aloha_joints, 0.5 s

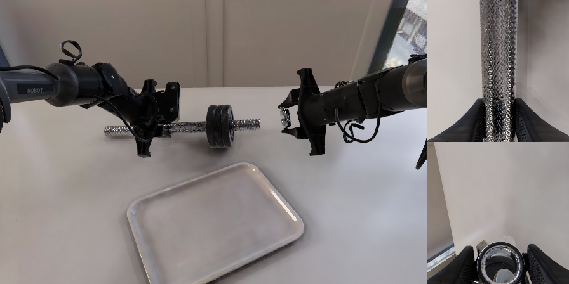R joints 6 124 -80 77 23 11, 537 -165 74, 63 44 -64, -66 -13 -74, 46. L joints -16 137 -104 -32 28 106, 561 98 34, 50 -34 -80, -84 4 -55, 25. Camera -2 -16 460, 77 1 -64, 0 -100 -2
[-0.286, 2.386, -1.810, -0.561, 0.491, 1.853, 0.25, 0.110, 2.165, -1.401, 1.347, 0.403, 0.200, 0.46]

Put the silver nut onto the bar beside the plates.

[-0.284, 2.385, -1.809, -0.568, 0.481, 1.858, 0.00, 0.133, 2.203, -1.415, 1.472, 0.437, 0.204, 0.30]
